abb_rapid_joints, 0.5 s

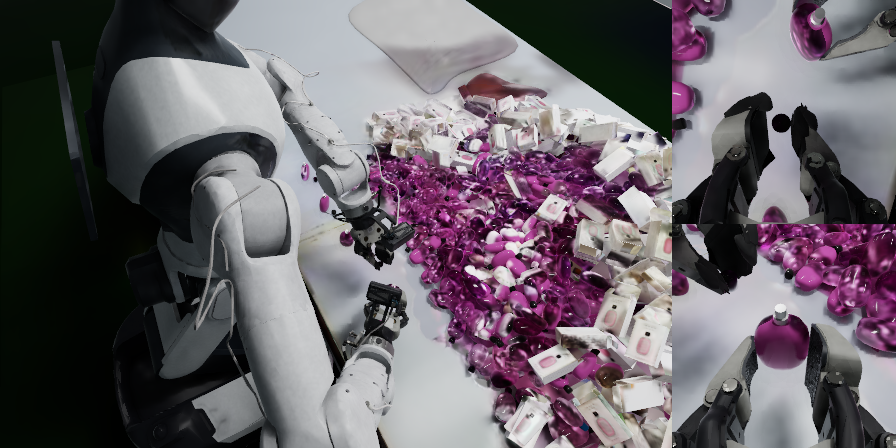R joints 70 11 -129 -98 -50 -4 -47, 264 -280 77, 69 69 -24, 71 -71 0, 37. L joints 32 -87 -1 -90 41 8 -49, 276 -204 94, 13 -59 -80, -98 -21 0, 14. Camera -25 -573 919, 25 52 -82, 90 -45 0
T_ROB_R: MoveAbsJ [69.5,10.7,-129.4,-98.0,-49.5,-4.4,-47.4], vmax, fine, tool0;
T_ROB_R: g_MoveTo 37.0;
T_ROB_L: MoveAbsJ [32.4,-86.6,-0.8,-90.1,41.1,8.4,-49.4], vmax, fine, tool0;
T_ROB_L: g_MoveTo 14.1;

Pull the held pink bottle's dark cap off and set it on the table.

T_ROB_R: g_MoveTo 0.0;
T_ROB_L: MoveAbsJ [35.4,-92.0,1.6,-77.1,42.6,4.9,-51.7], vmax, fine, tool0;
T_ROB_L: g_MoveTo 0.0;
